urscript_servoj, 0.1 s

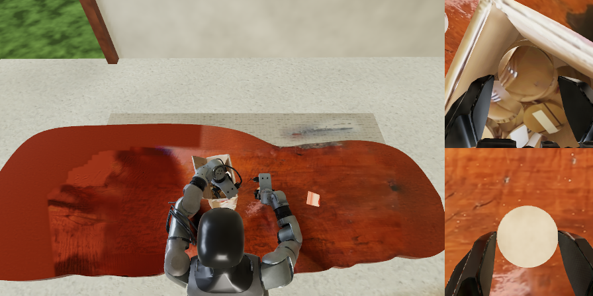R joints -55 -31 18 23 67 60 -29, 377 -160 30, 54 1 -84, 0 -100 -1, 49. L joints -103 17 -103 70 -34 -33 -82, 334 6 114, -15 -20 -97, -60 80 -7, 56. Camera -127 -7 1117, 57 2 -82, 2 -100 -2
servoj([-0.9519, -0.5327, 0.3183, 0.4049, 1.1628, 1.0454, -0.5125]) # right
rq_move(102) # right
servoj([-1.8018, 0.2959, -1.8048, 1.2160, -0.5909, -0.5779, -1.4248]) # left
rq_move(80) # left

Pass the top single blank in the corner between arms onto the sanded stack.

servoj([-0.9532, -0.5278, 0.3336, 0.4106, 1.1461, 1.0317, -0.5013]) # right
rq_move(121) # right
servoj([-1.8011, 0.3163, -1.8134, 1.1696, -0.5839, -0.5581, -1.3984]) # left
rq_move(84) # left
